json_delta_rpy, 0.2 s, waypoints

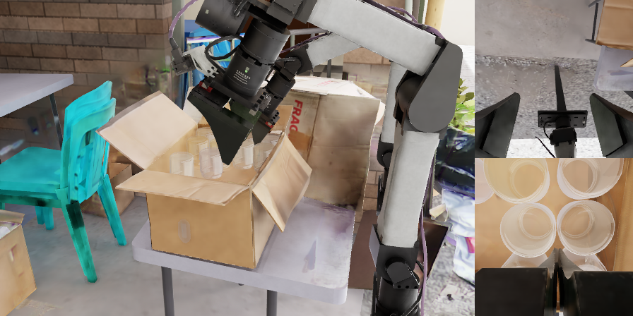R 368 -252 201, 56 -3 -83, -4 -100 0, 0. L 280 272 399, 48 -1 -88, 1 -100 2, 87. Camera 72 996 693, 25 -89 -39, -96 -27 -1

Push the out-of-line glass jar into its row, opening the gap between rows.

{"right": {"position": {"x": 7.2, "y": 0.2, "z": 4.7}, "rotation": {"roll": 0.0, "pitch": -0.2, "yaw": 0.1}}, "left": {"position": {"x": -0.1, "y": -0.1, "z": 0.1}}}
